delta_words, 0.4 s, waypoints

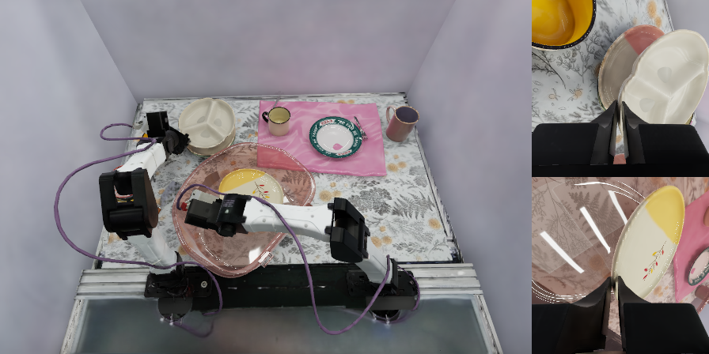R -108 829 357, -17 82 55, 41 -45 79, 7. L -305 851 655, -5 69 72, 54 -59 60, 4. Camera 952, -2 86 51, 100 3 0

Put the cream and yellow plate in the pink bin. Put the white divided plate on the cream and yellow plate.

R right 20 down 65 near 7 tipnear 4 cw 3 tipright 4 close 7 L right 0 tipaway 0 close 4
